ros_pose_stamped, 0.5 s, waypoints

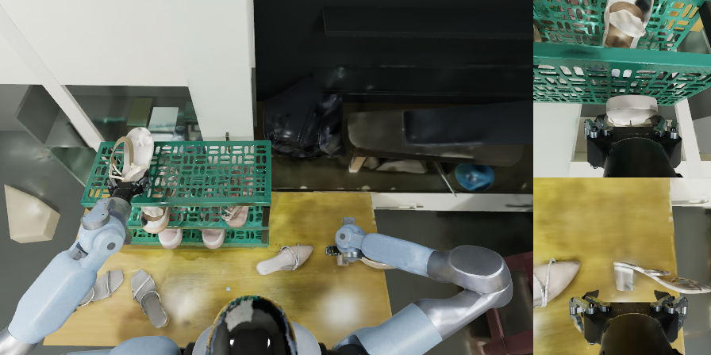R 379 -326 127, 11 -15 -98, -8 -99 15, 102. L 522 390 511, 88 10 -47, -12 99 0, 78. Camera 22 -17 1361, 49 0 -87, 1 -100 1
right_pose: {position: {x: 0.3788, y: -0.3261, z: 0.1270}, orientation: {x: 0.995, y: -0.034, z: 0.060, w: 0.075}}
right_gripper: {position: 0.1023}
left_pose: {position: {x: 0.5224, y: 0.3905, z: 0.5109}, orientation: {x: -0.050, y: 0.857, z: 0.030, w: 0.513}}
left_gripper: {position: 0.0785}

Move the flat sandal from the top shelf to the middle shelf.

right_pose: {position: {x: 0.3788, y: -0.3260, z: 0.1270}, orientation: {x: 0.995, y: -0.034, z: 0.060, w: 0.076}}
right_gripper: {position: 0.1034}
left_pose: {position: {x: 0.3474, y: 0.4020, z: 0.5422}, orientation: {x: 0.010, y: 0.839, z: -0.047, w: 0.543}}
left_gripper: {position: 0.0370}
